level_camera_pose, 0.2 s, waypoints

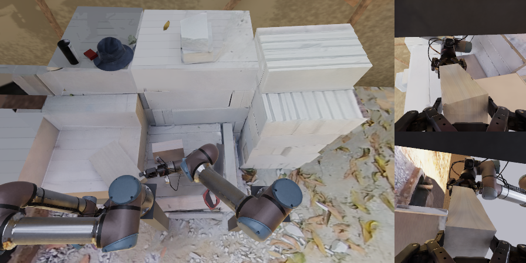R -328 1298 405, -95 -6 -31, 9 -99 -7, 78. L -439 1304 287, 51 20 84, -20 97 -11, 79. Camera 1537, 2 87 49, 100 -2 0
R418825351405494469509401493078 L390826322551520584480597489079

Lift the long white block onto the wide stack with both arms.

R418825351405494469508401494034 L390826322551520584481598489038
